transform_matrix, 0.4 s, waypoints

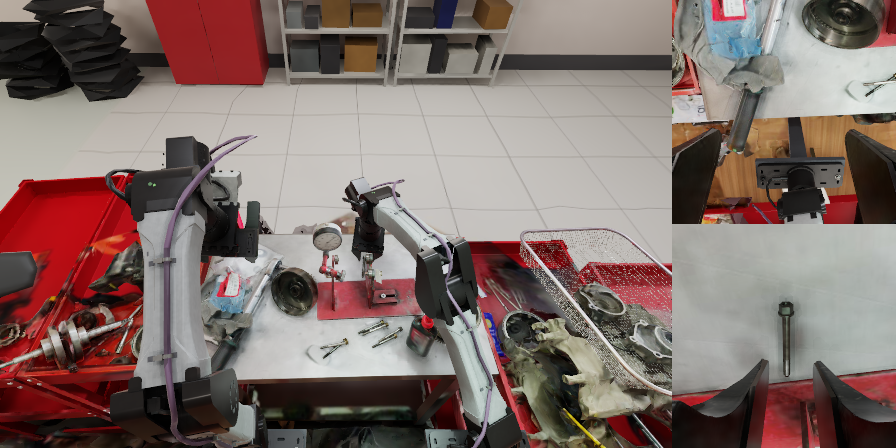R 462 -22 47, 25 -3 -97, -16 -99 -1, 31. L 276 268 310, 44 -2 -90, -2 -100 1, 87. Camera -93 64 829, 65 0 -76, 0 -100 0
right matrix: 0.954 -0.157 0.254 0.462 -0.155 -0.988 -0.028 -0.022 0.255 -0.013 -0.967 0.047; gripper: 0.031
left matrix: 0.900 -0.018 0.435 0.276 -0.010 -1.000 -0.021 0.268 0.436 0.014 -0.900 0.310; gripper: 0.087

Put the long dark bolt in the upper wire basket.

right matrix: 0.957 -0.165 0.240 0.461 -0.158 -0.986 -0.049 -0.021 0.245 0.009 -0.970 0.015
